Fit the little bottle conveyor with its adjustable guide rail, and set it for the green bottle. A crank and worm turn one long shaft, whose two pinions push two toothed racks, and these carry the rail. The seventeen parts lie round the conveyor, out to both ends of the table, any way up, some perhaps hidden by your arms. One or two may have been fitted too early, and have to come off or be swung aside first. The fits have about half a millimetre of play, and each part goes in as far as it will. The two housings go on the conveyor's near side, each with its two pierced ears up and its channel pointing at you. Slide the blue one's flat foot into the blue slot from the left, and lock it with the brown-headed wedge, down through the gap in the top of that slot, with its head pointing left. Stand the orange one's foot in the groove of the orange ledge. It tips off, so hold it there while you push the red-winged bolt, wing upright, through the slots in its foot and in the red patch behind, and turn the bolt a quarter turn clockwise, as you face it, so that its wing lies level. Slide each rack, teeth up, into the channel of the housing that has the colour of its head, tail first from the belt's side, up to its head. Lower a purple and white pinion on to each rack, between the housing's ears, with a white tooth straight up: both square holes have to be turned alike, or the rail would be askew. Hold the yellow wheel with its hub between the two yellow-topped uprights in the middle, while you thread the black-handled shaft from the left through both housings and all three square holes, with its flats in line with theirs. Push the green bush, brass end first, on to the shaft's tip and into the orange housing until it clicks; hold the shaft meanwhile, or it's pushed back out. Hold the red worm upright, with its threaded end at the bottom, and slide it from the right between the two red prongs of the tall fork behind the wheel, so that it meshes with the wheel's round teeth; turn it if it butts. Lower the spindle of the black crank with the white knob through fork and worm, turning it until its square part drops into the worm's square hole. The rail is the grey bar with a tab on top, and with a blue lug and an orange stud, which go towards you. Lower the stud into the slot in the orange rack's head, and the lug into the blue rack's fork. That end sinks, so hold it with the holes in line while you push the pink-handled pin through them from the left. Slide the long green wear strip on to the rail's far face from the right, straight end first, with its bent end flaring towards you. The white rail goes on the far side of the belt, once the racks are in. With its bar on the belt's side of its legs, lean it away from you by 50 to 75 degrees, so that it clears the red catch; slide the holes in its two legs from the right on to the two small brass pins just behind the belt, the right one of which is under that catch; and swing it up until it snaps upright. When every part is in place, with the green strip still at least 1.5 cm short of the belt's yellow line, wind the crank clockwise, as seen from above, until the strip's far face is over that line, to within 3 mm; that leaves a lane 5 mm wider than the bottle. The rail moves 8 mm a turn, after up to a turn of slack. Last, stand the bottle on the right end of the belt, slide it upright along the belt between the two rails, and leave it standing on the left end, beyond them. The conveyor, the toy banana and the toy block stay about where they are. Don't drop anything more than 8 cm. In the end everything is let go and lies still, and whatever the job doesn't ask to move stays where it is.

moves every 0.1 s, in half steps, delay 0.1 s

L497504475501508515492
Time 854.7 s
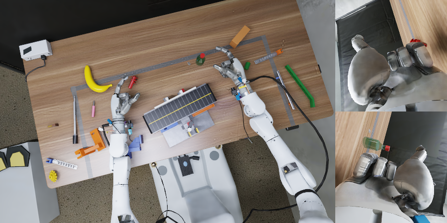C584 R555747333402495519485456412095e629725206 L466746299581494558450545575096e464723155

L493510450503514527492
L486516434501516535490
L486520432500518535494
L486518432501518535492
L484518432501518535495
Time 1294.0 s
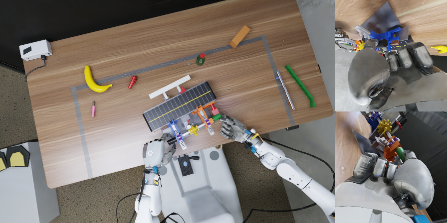C584 R559752268411457517537413468017e665708170 L508750241542587525451498587019e453706109

R484502487 L506500501
R485502485 L506500499
R487502485 L506500499
R487502485 L506500499
R487502485 L506500499
R487502485 L506500499
R487502485 L506500499
R487502485 L506500499
R487502485 L506500499
R487502485 L506500499
R487502485 L506500499
R487502485 L506500499
R487502485 L506500499
R485502483 L508498500
R485500481 L511498498
R485500481 L513496498
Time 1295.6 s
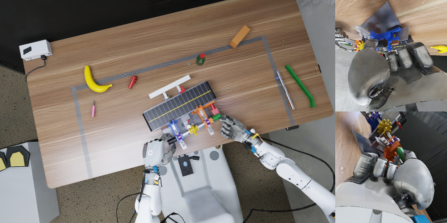C584 R559751268411457517537413468017e665708170 L508750242541587525451498587019e453706109

R485500481 L515496499
R486500479 L515494499
R485500481 L515494499
R485500483 L515494499
R487498485 L515494499
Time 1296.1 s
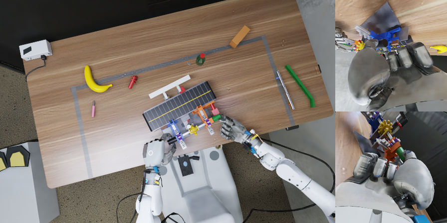C584 R559752267411457517536412468017e665708169 L508750242541588525450498587018e453707109

R487498485 L515494499
R487500485 L515494499
R488500486 L515494499
R488498486 L515494499
R488498486 L515494499
R488498486 L515494499
R488498486 L515494499
R488498486 L515494499
R488498488 L515494499
R488498488 L515494499
R488498488 L515494499
R488498488 L515494499
R487498485 L516494499
R487498485 L516494499
R485498483 L519492497
R485498483 L521492498
R485498483 L521492498
R485498483 L521492498
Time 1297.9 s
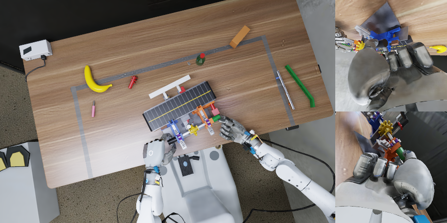C584 R558752267411457517536412468017e665708169 L508750242540588525450498586018e454707109

R485498483 L519492497
R485498483 L519492497
R485498483 L521492498
R485498483 L521492498
R485498483 L519492497
R485498483 L519492497
R485498483 L521492498
R485498483 L521492498
R485498483 L521492498
R485498483 L519492497
R485498483 L519492497
R483498482 L521492498
R481498480 L523492498
R481498480 L523492498
R481498480 L523492498503504496490
R488498486 L515494499503504496490
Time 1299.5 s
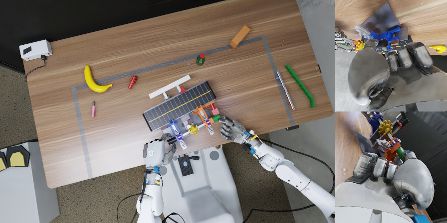C584 R558752267411457517536412468017e665708169 L508750242540588526449498586018e454707109

R492498490 L510496500503504494490
R493500493 L511496498
R497500495 L506498499
R500500500 L504500499
R502500502 L502500498
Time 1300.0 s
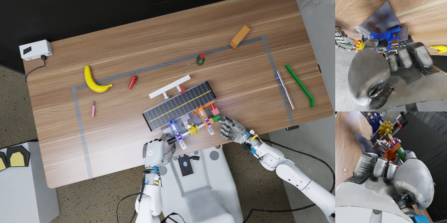C584 R558752266411457516537412469017e665708169 L507750242541587526450498587018e454706109

R505500505
R509500508
R507500507
R506498509
R505498507
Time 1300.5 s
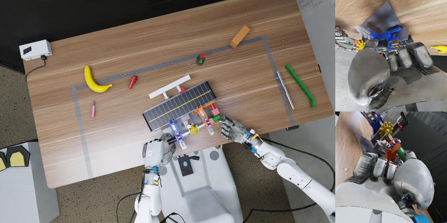C584 R558752266411457515538412470017e665707170 L507750242542587526451498587018e453706108

R505498507
R507500507
R507500507
R505498507
R505498507
R507500507
R507500507
R505498507
R505498507
R505500507
R506500509
R508498510
R510498510 L500500500
R510498510
R510498510
R510500510
R508500510
R507500507
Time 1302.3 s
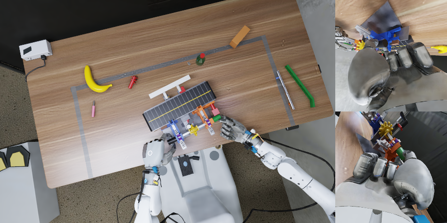C584 R559752267411456515538412470017e666707170 L508750242542587526451498587018e453706108

R507500507
R507500507
R507500507
R507500507
R505500507
R505500507
R501500504
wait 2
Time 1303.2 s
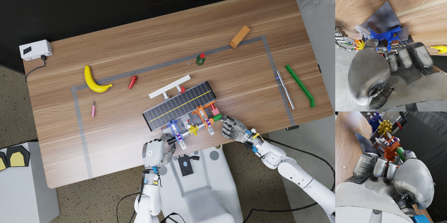C584 R560752267411457515538413470017e666707170 L507750242542587526451498587018e454706108

R500498500503502496490
R502498498506504491490 L502498498
R495498493503500494490 L506498499502500498490
R490498488 L509496498
R487498485 L511494498502502498490
R483498482498496502490 L515492499
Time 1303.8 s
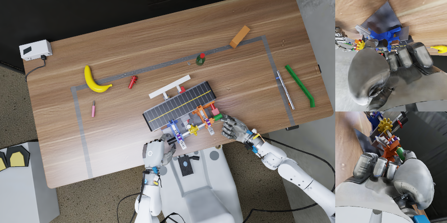C584 R560752268410459516534412467017e666706170 L508750241542587527451497587018e454706108

R479498480 L516492499500504498490
R477498479498494502490 L517490497
R481498482 L517492497
R481498482 L519490497501504496490
R481498480 L519490497503504496490
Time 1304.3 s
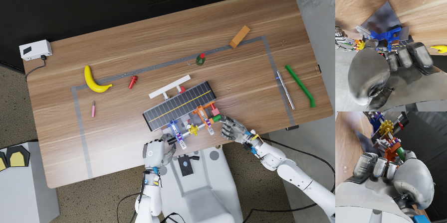C584 R559752266410459516534412468017e666707170 L508750241542587527451497587018e454706108

R479500480 L521490498503504496490
R478500477500494502490 L523488496503506496490
R480500478498494502490 L523488496501506496490
R480500476498494502490 L525488497501506494490
R480498476498494502490 L525488497501506494490
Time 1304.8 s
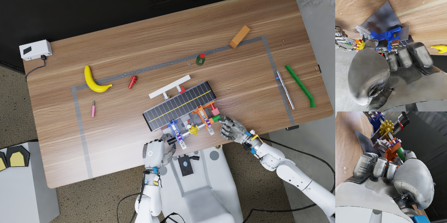C584 R558752266410459516534412467017e666707169 L508750241542587527451497587018e454706108

R480498478498494502490 L525488497503506496490
R480498478498494502490 L525488497503506496490
R480498478498494502490 L525488497503506496490
R480498478498492502490 L523488496503506496490
R480498476498492502490 L525488497501506496490
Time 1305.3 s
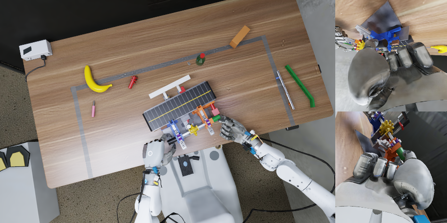C584 R558752266410460516534412468017e666707169 L508750241542587527451497587018e454706108

R480498476500494502490 L525488497501506496490
R480498478499494504490 L525488497501504496490
R480498478497494504490 L523488496503504494490
R480498476498494502490 L523488496503506494490
R480498476498492502490 L523488496501506496490
